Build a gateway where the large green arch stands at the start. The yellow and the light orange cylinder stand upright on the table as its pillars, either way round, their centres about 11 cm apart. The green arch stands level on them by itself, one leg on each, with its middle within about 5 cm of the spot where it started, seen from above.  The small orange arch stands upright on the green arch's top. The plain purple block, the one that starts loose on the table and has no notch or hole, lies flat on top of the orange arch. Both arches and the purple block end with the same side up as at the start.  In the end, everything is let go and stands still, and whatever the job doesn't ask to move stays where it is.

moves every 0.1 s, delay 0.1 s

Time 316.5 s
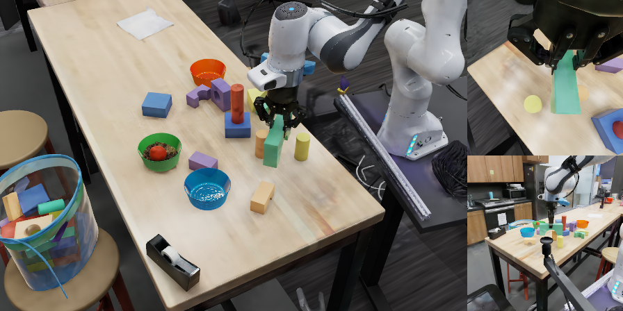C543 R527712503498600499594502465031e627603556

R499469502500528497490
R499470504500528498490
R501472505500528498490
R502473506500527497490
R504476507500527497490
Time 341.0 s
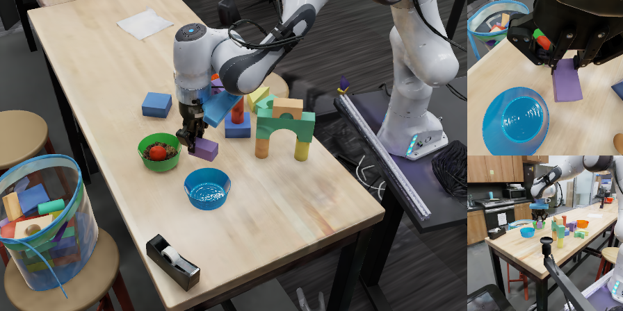C543 R473722503497600501453499412033e581620543

R543446508499491497490
R548449508498490497490
R555444509498488497490
R563440510498486497490
R569439512498485498490
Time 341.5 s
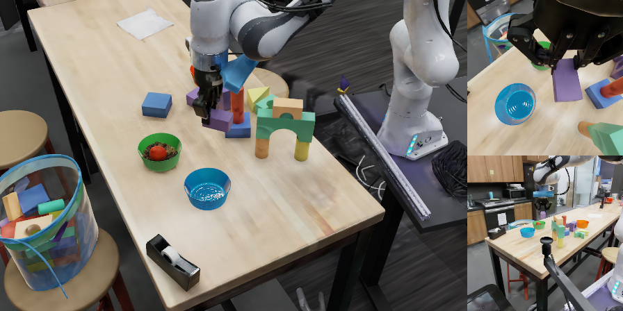C543 R484701506496600502463500407033e596610547

R557457509498489498490
R562464511498489498490
R568469511498488498490
R570478511498488497490
R570484511498489498490
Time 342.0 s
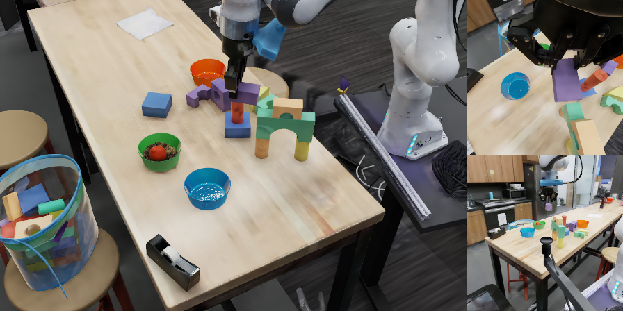C543 R501684509495600501476500403033e615604551

R565490510498490498490
R554495507498492498490
R546503505498493498490
R539508503498493498490
R534511501498494498490
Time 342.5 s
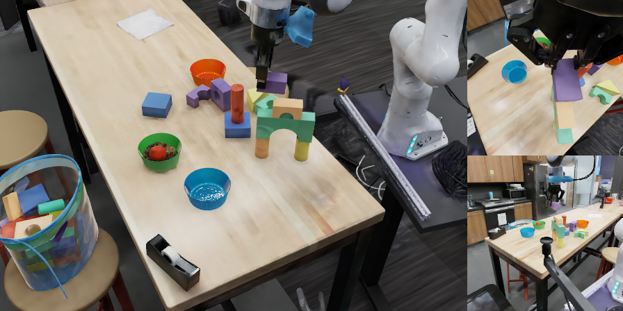C543 R518681513495600500485500401033e632603555

R529510500498495499490
R524508499497496500490
R520506498497496500490
R517507497497496500490
R514508497497497500490
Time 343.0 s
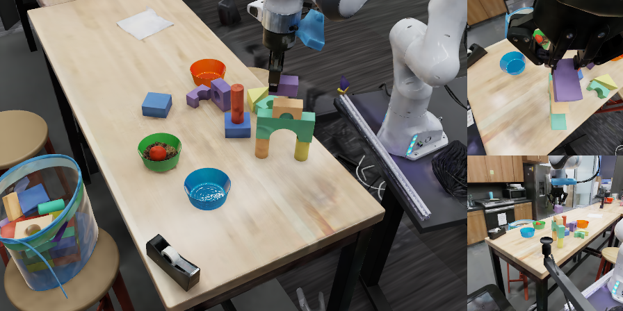C543 R523684514496600501488500401033e637603556

R512509496497497500490
R511507496497498500490
R510504496497498500490
R509501496497498500490
R508500496497498500490
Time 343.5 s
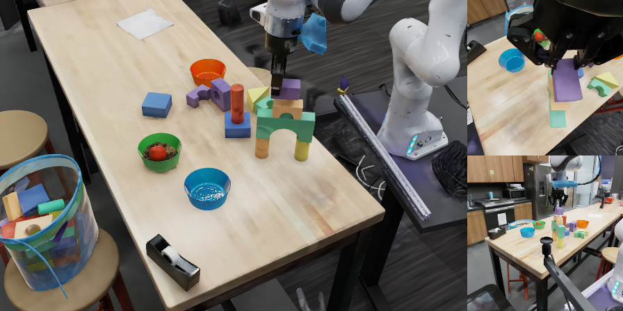C543 R525687515496600501488500401033e639603557

R508499496497498500490
R508499496497498500490
R507499497
R505499498
R503500499
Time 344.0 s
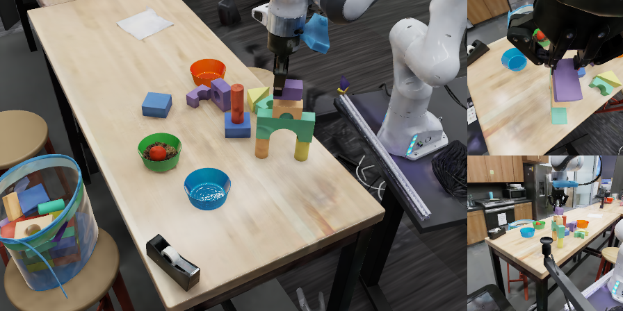C543 R526687514497600498489498401033e640603557

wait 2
R498501501
R498501501
R498500501
R498500501
R498500501
hold
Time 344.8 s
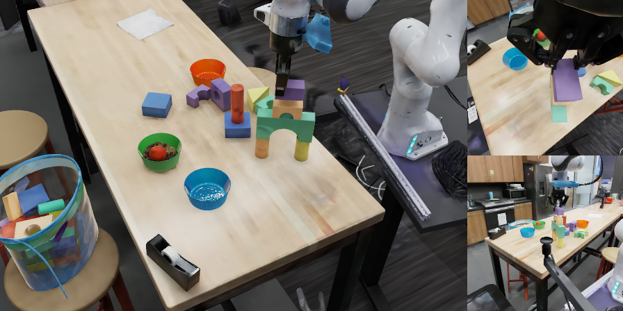C543 R527687514496600498490498401033e641603557

hold
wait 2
R498504499501500499490
R497508498501501498490
R496513498502502497490
R494516498502503496490
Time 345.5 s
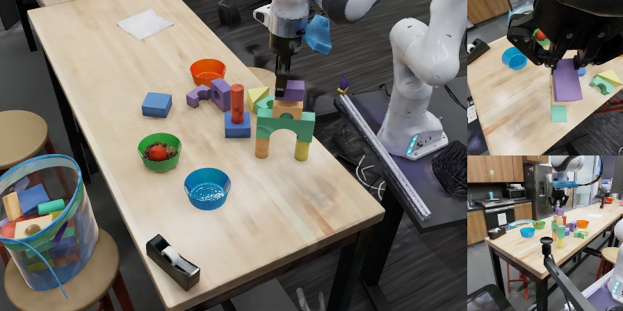C543 R527688514497600498490498401033e640603557

R494514498502503496490
R494510498502504497490
R494505498501503498490
R495501498501503499490
R496499498501503500530
